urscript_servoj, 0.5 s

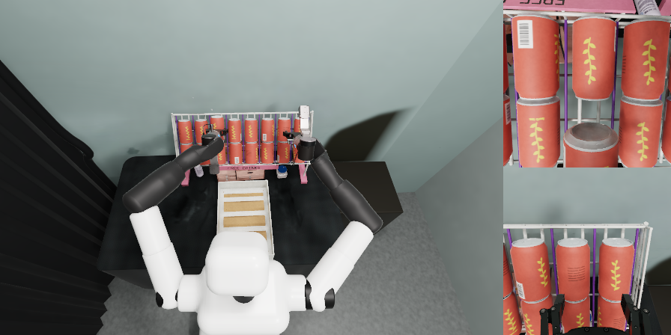R joints 97 45 -78 -80 119 42 -51, 672 -213 422, 81 3 -59, 3 -100 -1, 72. L joints -127 20 130 -69 28 -20 -35, 698 146 404, 81 2 -59, -3 100 0, 63. Camera -101 -23 1324, 54 0 -84, 1 -100 0
servoj([1.6936, 0.7815, -1.3635, -1.3926, 2.0736, 0.7260, -0.8876]) # right
rq_move(2) # right
servoj([-2.2166, 0.3417, 2.2713, -1.2052, 0.4882, -0.3491, -0.6047]) # left
rq_move(33) # left

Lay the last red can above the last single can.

rq_move(0) # right
servoj([-2.0457, 0.2871, 2.2286, -1.0280, 0.5891, -0.3597, -0.5443]) # left
rq_move(67) # left
